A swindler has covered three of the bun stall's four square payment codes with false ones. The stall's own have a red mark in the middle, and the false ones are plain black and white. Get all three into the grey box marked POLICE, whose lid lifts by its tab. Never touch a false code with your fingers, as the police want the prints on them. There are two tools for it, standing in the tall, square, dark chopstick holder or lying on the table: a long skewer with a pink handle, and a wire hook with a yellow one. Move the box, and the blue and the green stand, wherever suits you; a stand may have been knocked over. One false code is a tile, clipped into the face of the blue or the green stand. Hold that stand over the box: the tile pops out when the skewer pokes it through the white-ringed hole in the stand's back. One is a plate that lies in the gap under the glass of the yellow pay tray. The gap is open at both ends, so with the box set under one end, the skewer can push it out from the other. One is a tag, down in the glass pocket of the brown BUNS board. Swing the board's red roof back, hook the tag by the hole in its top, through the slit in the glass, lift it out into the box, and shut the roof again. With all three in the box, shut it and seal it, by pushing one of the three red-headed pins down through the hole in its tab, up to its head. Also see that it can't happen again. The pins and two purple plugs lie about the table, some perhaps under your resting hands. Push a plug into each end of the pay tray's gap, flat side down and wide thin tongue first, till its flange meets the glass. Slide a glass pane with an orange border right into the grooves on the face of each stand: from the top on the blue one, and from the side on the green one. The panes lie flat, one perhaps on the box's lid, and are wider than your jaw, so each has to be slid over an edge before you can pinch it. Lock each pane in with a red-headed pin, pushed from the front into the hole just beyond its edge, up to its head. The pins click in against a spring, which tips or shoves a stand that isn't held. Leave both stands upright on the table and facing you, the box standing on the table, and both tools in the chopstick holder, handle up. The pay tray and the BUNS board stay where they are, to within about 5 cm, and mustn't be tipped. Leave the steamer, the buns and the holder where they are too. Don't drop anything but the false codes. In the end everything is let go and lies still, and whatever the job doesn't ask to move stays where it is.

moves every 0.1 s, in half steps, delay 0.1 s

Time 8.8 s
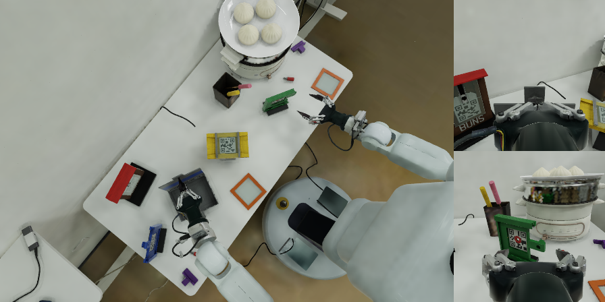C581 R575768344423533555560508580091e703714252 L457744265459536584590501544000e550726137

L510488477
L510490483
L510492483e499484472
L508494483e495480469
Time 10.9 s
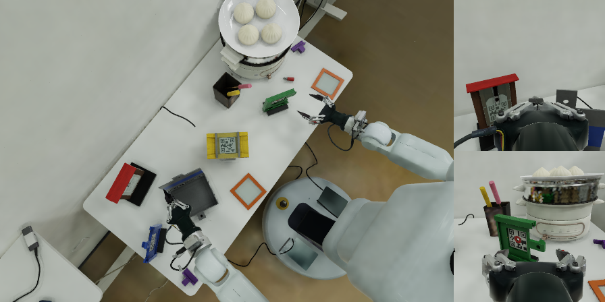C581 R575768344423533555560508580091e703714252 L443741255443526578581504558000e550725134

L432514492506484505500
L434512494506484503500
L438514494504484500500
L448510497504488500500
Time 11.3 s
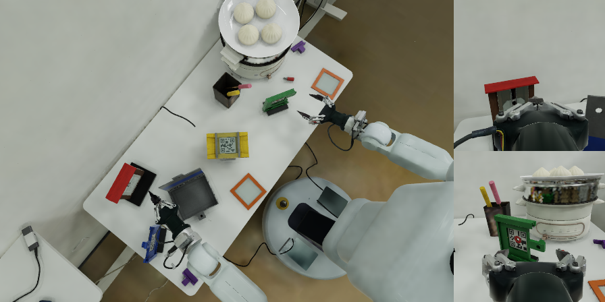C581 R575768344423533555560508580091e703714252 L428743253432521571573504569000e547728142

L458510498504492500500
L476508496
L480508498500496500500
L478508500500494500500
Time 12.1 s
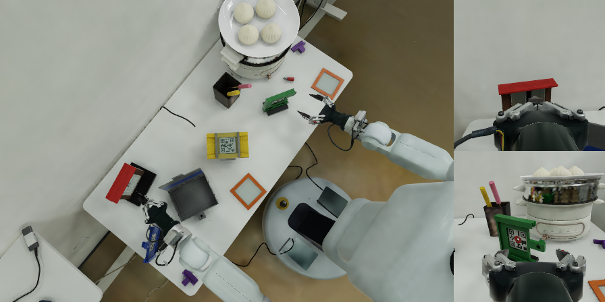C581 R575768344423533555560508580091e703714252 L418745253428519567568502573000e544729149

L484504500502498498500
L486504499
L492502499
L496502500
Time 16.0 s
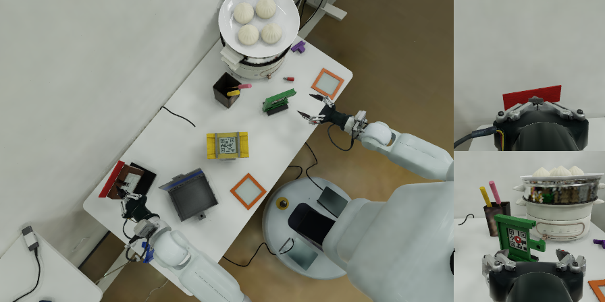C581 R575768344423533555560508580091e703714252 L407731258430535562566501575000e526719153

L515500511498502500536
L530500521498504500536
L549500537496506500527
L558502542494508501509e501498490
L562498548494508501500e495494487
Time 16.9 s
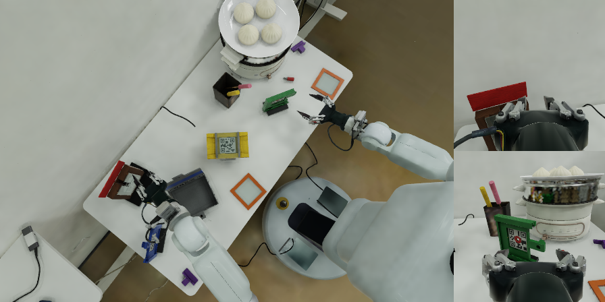C581 R575768344423533555560508580091e703714252 L425731271434539564572507569035e527719152

L562502546496508502500e486488497
L558498546494508501500
L560498548494508501500
L560496548494508501500
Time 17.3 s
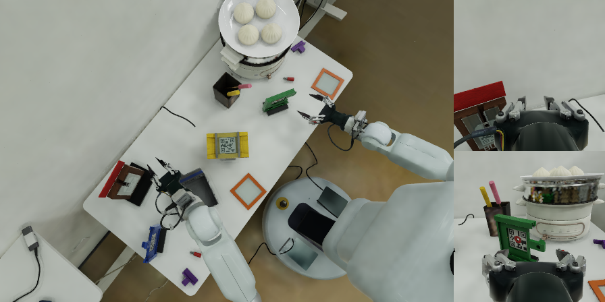C581 R575768344423533555560508580091e703714252 L437732280437541566575510565035e526719153

L560500546494508501500e479486506
L558496546496508502500e473478505
L556498544494510503500
L558498548494510501500
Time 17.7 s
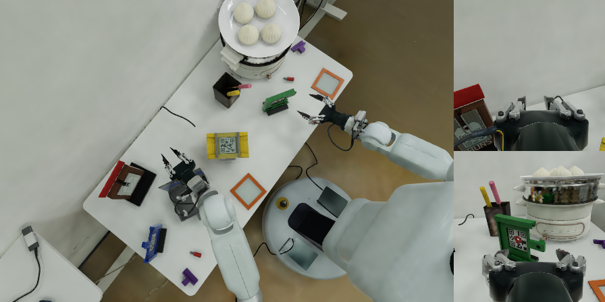C581 R575768344423533555560508580091e703714252 L449732288440543567578513561035e523717156

L558500548494508501500
L558498546496506502500e480486522
L560500546494508501500e470478521
L558496546494510503500
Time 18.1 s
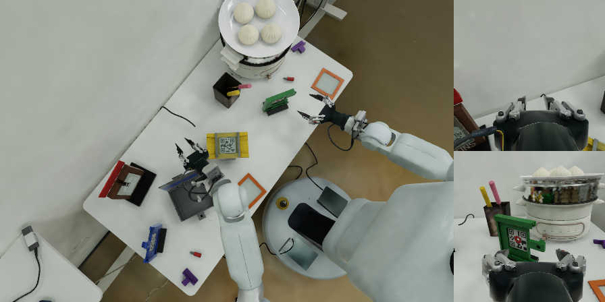C581 R575768344423533555560508580091e703714252 L462733298444546569581517556035e520716161

L558496546494508503500
L560500548494508501500e473478534
L560498548494510501500
L556498546496508504500
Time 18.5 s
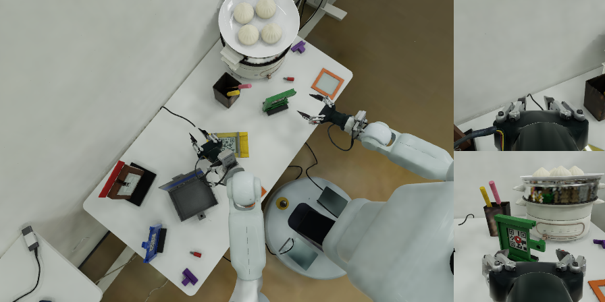C581 R575768344423533555560508580091e703714252 L473733307447549570584520550035e516712168

L558500546494508501500
L558504546494508501500e476474544
L550498545494508503500
L554506545494508501500
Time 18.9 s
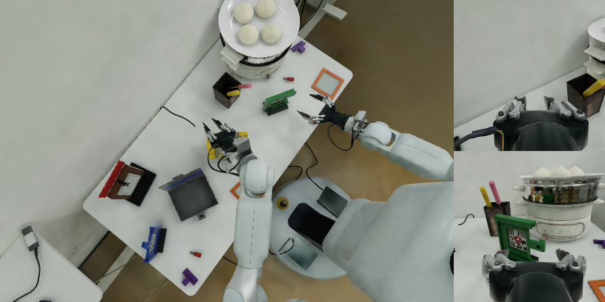C581 R575768344423533555560508580091e703714252 L484733315450550570586522546035e513709175

L554504545494506501500
L554508543494506503500e487476551
L554504545494508503500e489476551
L552508545494508503500
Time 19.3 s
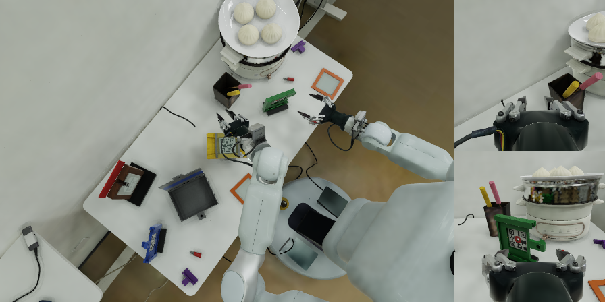C581 R575768344423533555560508580091e703714252 L496735324453553571588524541035e511706185

L550508545494508501500
L528508525496504502500e491476533
L520508522496502502500e485470531
L522512526496504504500
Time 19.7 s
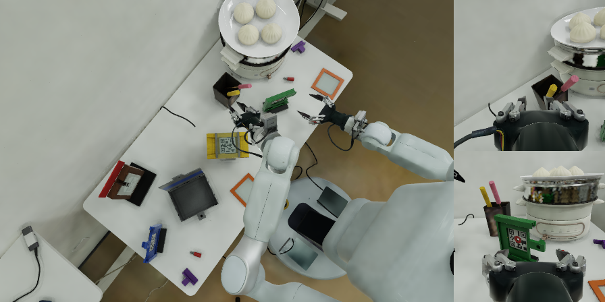C581 R575768344423533555560508580091e703714252 L505736331456555571590526536035e511704194

L529512529498506502500
L515510515
L507510513498500502500e482462522
L507512513498502502500e477452526
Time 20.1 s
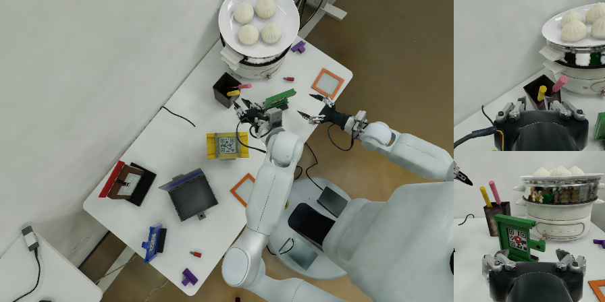C581 R575768344423533555560508580091e703714252 L510740336457557571590526534035e511700199

L505508515498504504500
L503510510
L507510511e490468521
L507510509498502502500e484458523
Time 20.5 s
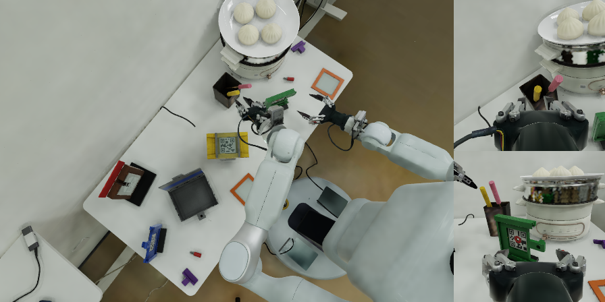C581 R575768344423533555560508580091e703714252 L511741338458557571591527532035e509695202

L501504510497502506500
L503506510
L502506504e495480512
Le491478507
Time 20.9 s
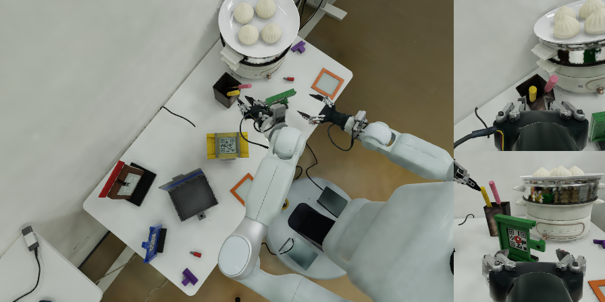C581 R575768344423533555560508580091e703714252 L513743339458557571591528531035e507691206

L494496501
L496498502
hold
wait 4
L495506510
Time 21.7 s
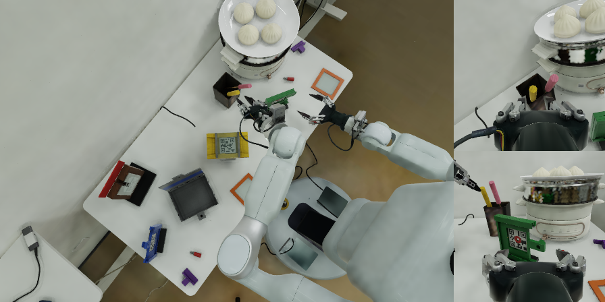C581 R575768344423533555560508580091e703714252 L512743340458557571591529531035e507688207

L488514517498502498500
L482520520e498480518
L478518520e498478520
L484514519
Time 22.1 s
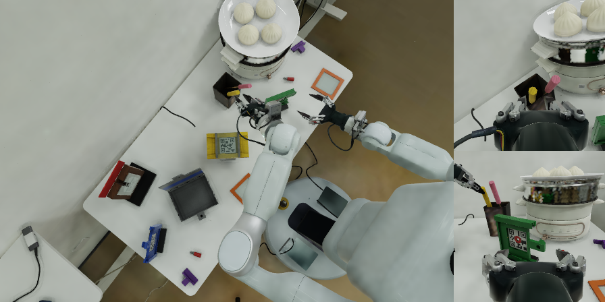C581 R575768344423533555560508580091e703714252 L510746343459558571591528530035e507687209

L491508509
L491508507
L493508509
L493508509e499484512
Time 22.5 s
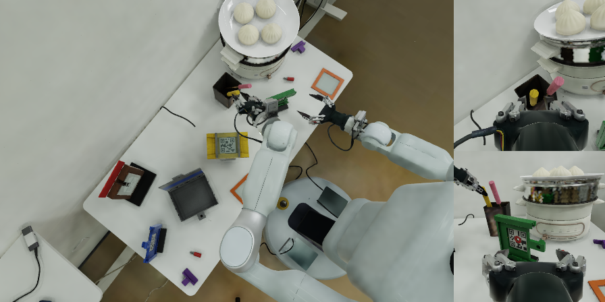C581 R575768344423533555560508580091e703714252 L508748345459558570591528530035e508685211

L493508509e499482512
L491506511
L491510507
L496506504500500498464
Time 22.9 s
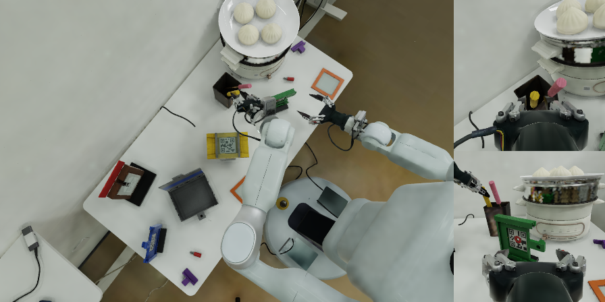C581 R575768344423533555560508580091e703714252 L507750348459558571591528530035e508683214

L498502500500500498464
L500500500500500500477
L498500500500500500484
L498500500500500500484
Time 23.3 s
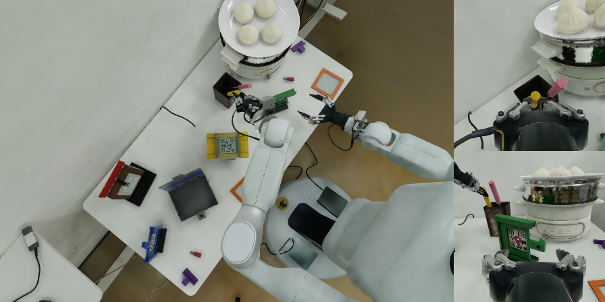C581 R575768344423533555560508580091e703714252 L507750348459558571591528530016e508683214

L500500500500500500484
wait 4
L502488498
L506476497
L512462497
L516454498
L524444498
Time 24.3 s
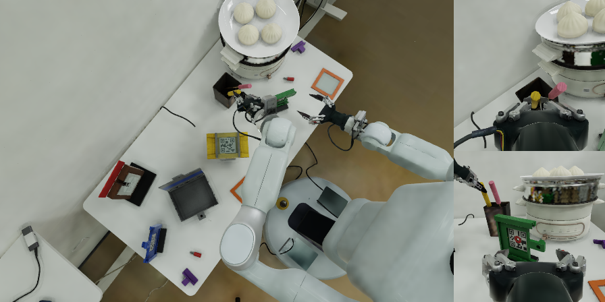C581 R575768344423533555560508580091e703714252 L508745347459558570591528530016e507682213

L530438501
L538430506e493460513
L539426508e494452520
L543418510
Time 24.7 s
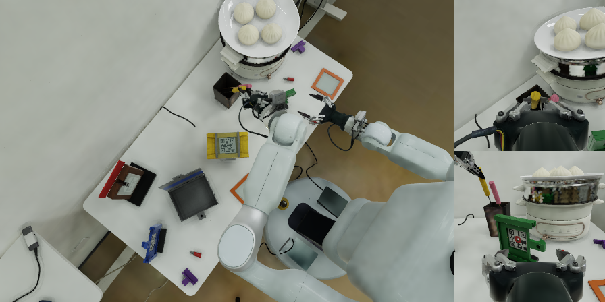C581 R575768344423533555560508580091e703714252 L513733346459559570591528531016e506677214

L545420508
L547416509
L547412509e502438524
L531444507e500448518
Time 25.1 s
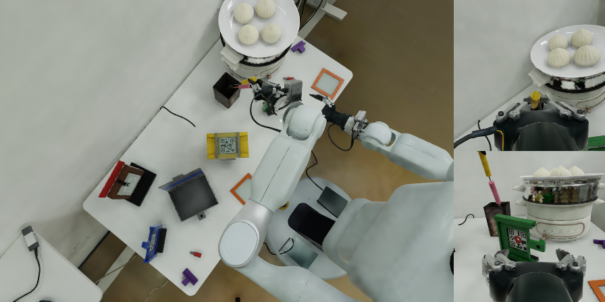C581 R575768344423533555560508580091e703714252 L522716347459559570591527530016e506669219

L510474505
L500506496
L502504498
L504502498
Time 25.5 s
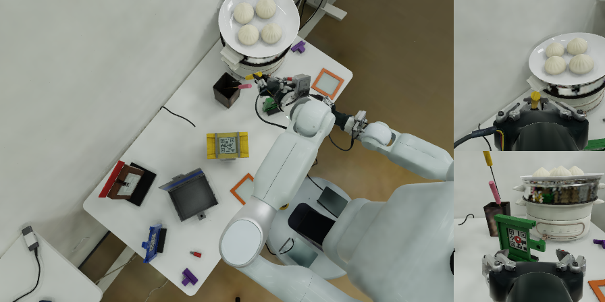C581 R575768344423533555560508580091e703714252 L523713348459558571591528530016e506664220

L504502498
hold
hold
hold
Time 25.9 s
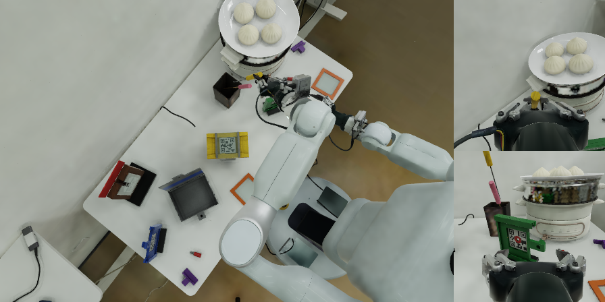C581 R575768344423533555560508580091e703714252 L523713348459558571591528530016e506664220

L489496487502500502490
L476490474504498504490
L462486458505496507490
L458482452507496507490e471472451
L457486446507496507490e469470447
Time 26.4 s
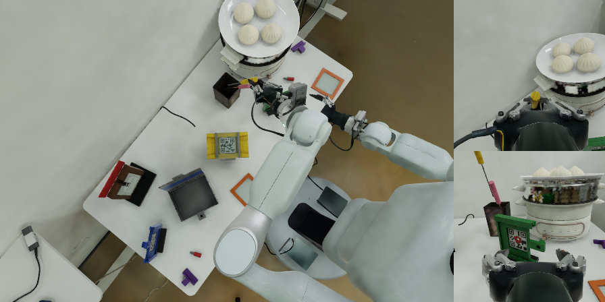C581 R575768344423533555560508580091e703714252 L518711342456554571590530533016e502664214

L459486444507496509490
L461492442507496507490
L463496442507498507490
L462500440505496507490
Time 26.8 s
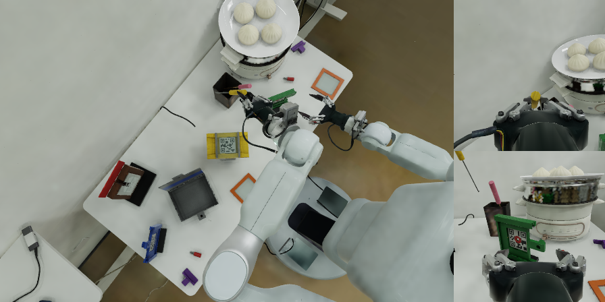C581 R575768344423533555560508580091e703714252 L508708330451547573587532538016e497660202

L466500440505496507490
L465498442507496507490
L464502440505496507490
L464504440505496507490
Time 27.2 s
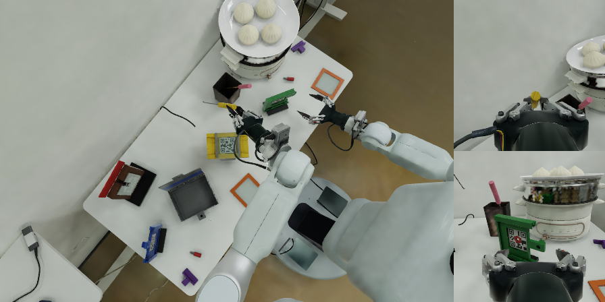C581 R575768344423533555560508580091e703714252 L500708318446541573584535542016e493661189

L464500440505496507490
L464502438505496507490e497520427
L464502440507496507490e499524426
L466506440506496505490
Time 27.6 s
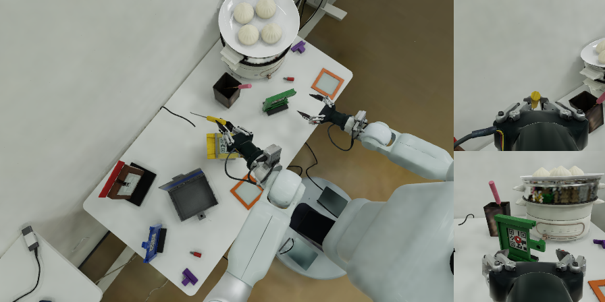C581 R575768344423533555560508580091e703714252 L492707306441534573580537547016e492663176

L466502440505496507490
L464502440507496507490
L464506440506496505490
L464508438505496507490e515516429
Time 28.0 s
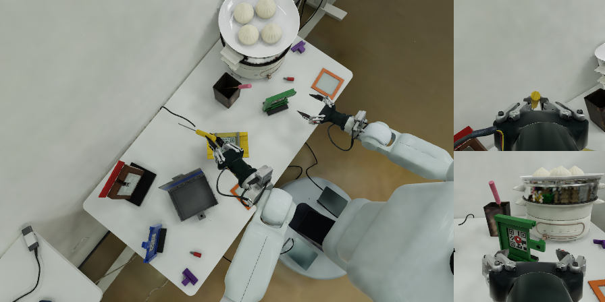C581 R575768344423533555560508580091e703714252 L484707294438527573577539551016e493664161

L464508440507496507490e519518429
L464516438506494505490
L462510440505494507490
L464516440505496507490
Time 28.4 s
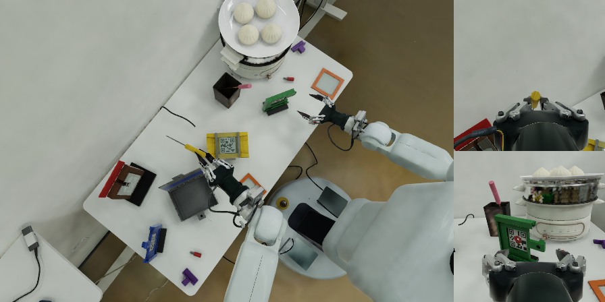C581 R575768344423533555560508580091e703714252 L476708282434520572573540556016e496666148

L464518438505496507490
L464524438505494507490e525512444
L462524438505494507490e527514448
L462530440506494505490
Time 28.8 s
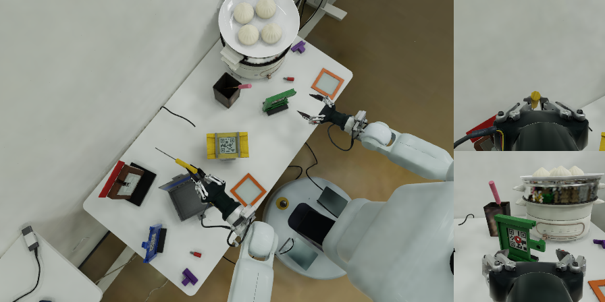C581 R575768344423533555560508580091e703714252 L469711270431513571569541560016e501667137

L462530440505494507490
L467542443505494507490
L467548443505494507490
L469552445503494506490
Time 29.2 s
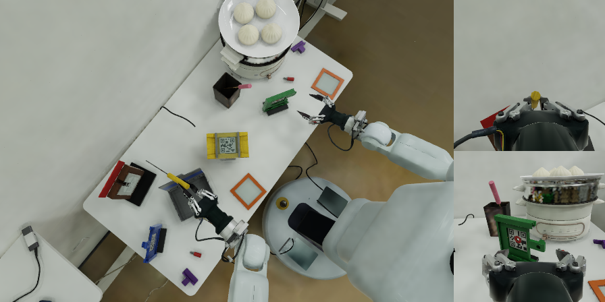C581 R575768344423533555560508580091e703714252 L462718257428504569565540565016e505669130

L469552447503494506490
L475556451505494507490
L477562452505494507490e510536499
L480560458503496506490e510536501
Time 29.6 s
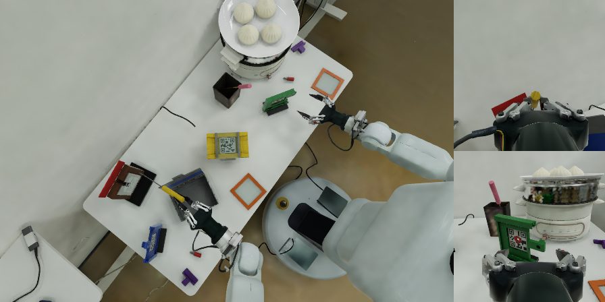C581 R575768344423533555560508580091e703714252 L458727249426498567561540569016e506672129

L480548462503494506490
L483536472504496504490
L491524487
L491520487500498504490
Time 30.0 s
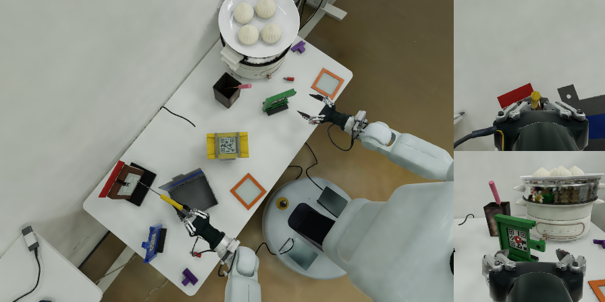C581 R575768344423533555560508580091e703714252 L455735242424493565558539572016e507677130

L493516487
L493520485
L493516487502498502490
L493514489e510518497
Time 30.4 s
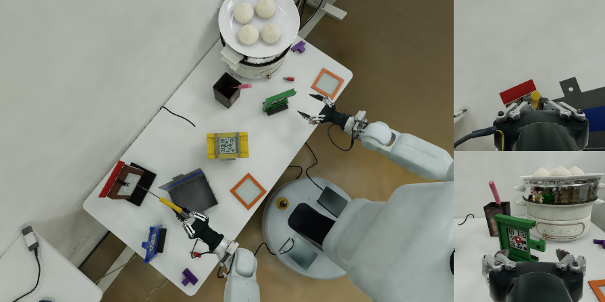C581 R575768344423533555560508580091e703714252 L454739240424492564557540572016e507679130

L495514491e511518493
L491510489500498502490
L493510489
L495506493
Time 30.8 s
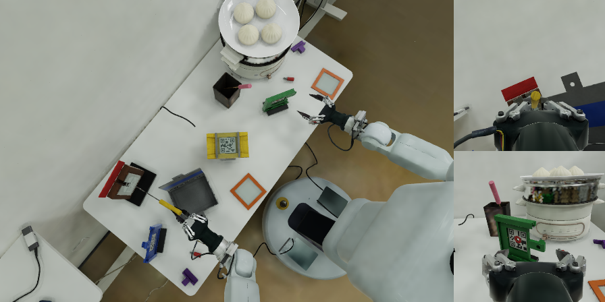C581 R575768344423533555560508580091e703714252 L453742238423491564556540573016e509681130

L496502498
hold
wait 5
L494500503502500502490
L489500505
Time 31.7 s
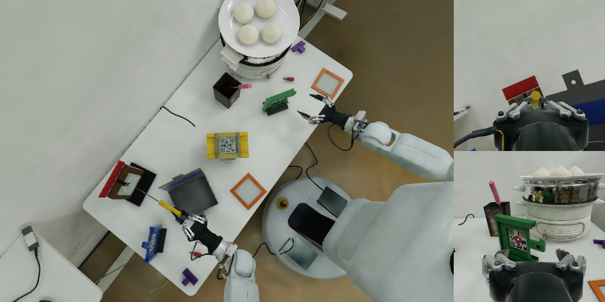C581 R575768344423533555560508580091e703714252 L452742238423490564556540573016e509682130

L492500503
L490500503
L487500507
L483498506
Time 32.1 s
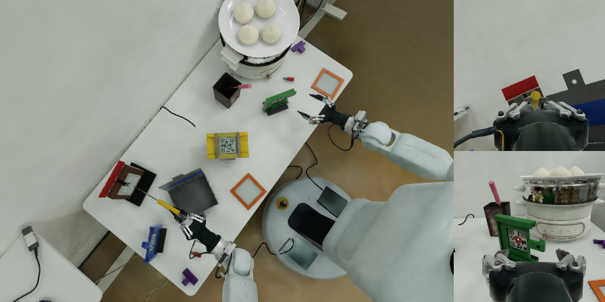C581 R575768344423533555560508580091e703714252 L450742239424490564555540573016e509683131

L483498506e506512499
L484498504e508514497
L486502501500496502490
L488502503
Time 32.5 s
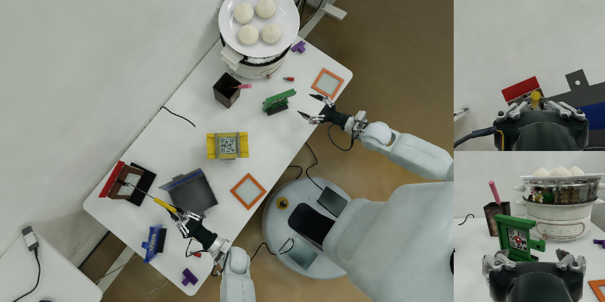C581 R575768344423533555560508580091e703714252 L448742240423489563555540574016e509684131

L491502507
L488500503
L487498505
L487496505
